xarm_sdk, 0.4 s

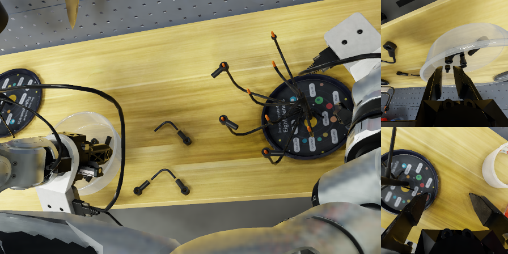R 332 -162 16, 42 24 -87, 59 -80 7, 82. L 243 212 15, 45 -7 -89, 15 99 0, 20. Camera -15 -215 697, 37 37 -85, 15 -93 -33
right.set_servo_cartesian([332.3, -161.9, 16.3, 175.7, -28.9, 38.5])
right.set_gripper_position(849)
left.set_servo_cartesian([243.2, 212.1, 15.3, -179.7, 27.2, 171.6])
left.set_gripper_position(213)

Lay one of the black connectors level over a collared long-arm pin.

right.set_servo_cartesian([329.8, -163.3, 14.4, 175.6, -27.9, 38.1])
right.set_gripper_position(850)
left.set_servo_cartesian([244.3, 211.5, 14.3, -179.8, 27.3, 171.7])
left.set_gripper_position(221)
